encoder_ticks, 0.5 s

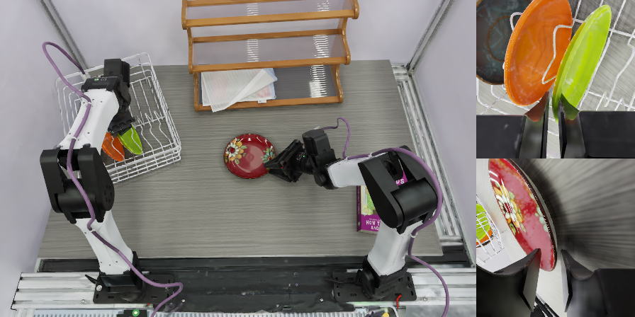R joints 23 105 42 19 -20 70, 342 -65 25, 51 58 -64, -39 -50 -77, 22. L joints 2 109 95 -56 -26 -27, 406 377 137, 28 45 -85, 59 -78 -21, 7. Camera -154 5 958, 49 3 -87, 0 -100 -4
2305,3237,2528,2269,1825,2843,22,2071,3291,3128,1409,1749,1736,7

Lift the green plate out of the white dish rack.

2258,3042,2452,2158,1780,2827,22,2078,3232,3386,1190,1775,1728,0
